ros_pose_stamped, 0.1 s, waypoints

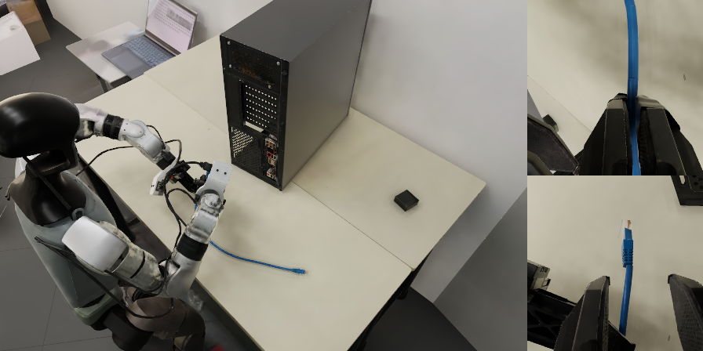R 327 -31 106, 57 71 -41, 56 -70 -44, 31. L 296 -11 66, 22 -71 -67, 7 70 -71, 4. Camera -51 -612 905, 46 46 -75, 71 -71 0
right_pose: {position: {x: 0.3271, y: -0.0314, z: 0.1058}, orientation: {x: -0.825, y: -0.164, z: -0.413, w: 0.349}}
right_gripper: {position: 0.0309}
left_pose: {position: {x: 0.2958, y: -0.0105, z: 0.0656}, orientation: {x: -0.013, y: 0.914, z: -0.388, w: 0.117}}
left_gripper: {position: 0.0040}

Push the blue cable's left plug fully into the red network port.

right_pose: {position: {x: 0.3283, y: -0.0234, z: 0.1055}, orientation: {x: -0.829, y: -0.156, z: -0.405, w: 0.354}}
right_gripper: {position: 0.0301}
left_pose: {position: {x: 0.2966, y: -0.0104, z: 0.0669}, orientation: {x: 0.010, y: 0.906, z: -0.403, w: 0.131}}
left_gripper: {position: 0.0000}
